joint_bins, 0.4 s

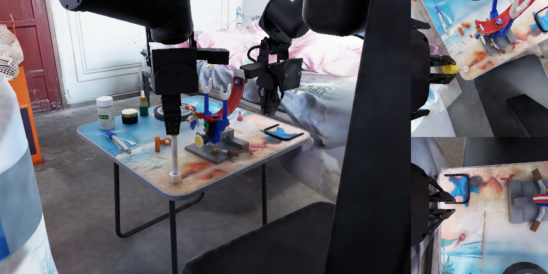R joints -67 -50 111 -109 -27 53 28, 353 -239 60, 3 1 -100, 100 -2 2, 17. L joints -65 63 -109 -137 -17 50 -63, 280 202 149, -1 -1 -100, -87 49 0, 24. Camera -349 657 461, 69 -61 -40, -66 -75 0

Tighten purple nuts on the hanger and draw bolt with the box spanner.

130 130 128 131 128 129 126 44 122 127 121 128 133 129 132 0
